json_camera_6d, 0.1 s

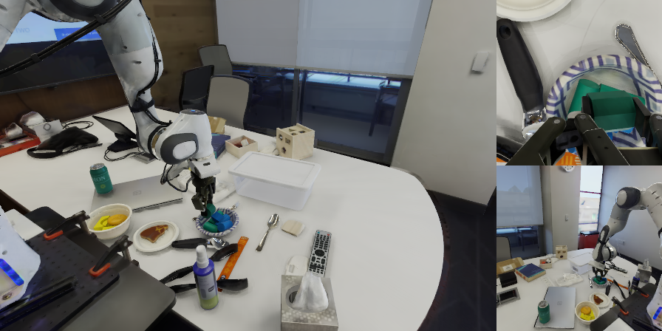R -142 149 945, 3 88 48, 28 -47 84, 44. Camera 659, -3 -88 -48
{"arm": {"position": [-0.142, 0.149, 0.945], "rotation": [-0.960, -0.105, 0.258, 0.277, -0.472, 0.837], "gripper": 0.044}}

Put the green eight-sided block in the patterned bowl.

{"arm": {"position": [-0.144, 0.164, 0.962], "rotation": [-0.957, -0.119, 0.266, 0.291, -0.459, 0.840], "gripper": 0.030}}
